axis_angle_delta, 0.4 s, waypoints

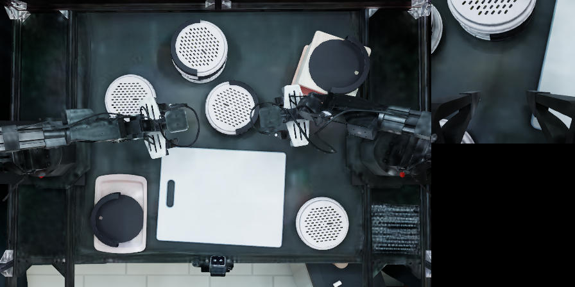R 90 -163 51, -4 35 -94, -99 -14 -1, 50. L 72 122 50, 10 -46 -89, -98 -21 0, 60. Camera 2 -5 867, 3 1 -100, 0 -100 -1

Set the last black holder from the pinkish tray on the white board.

right position: -4.3 -2.0 0.2; rotation: -0.06 0.89 -0.45 0.5; gripper: 5.0
left position: -3.0 4.3 0.7; rotation: 0.78 0.03 0.63 3.5; gripper: 6.1
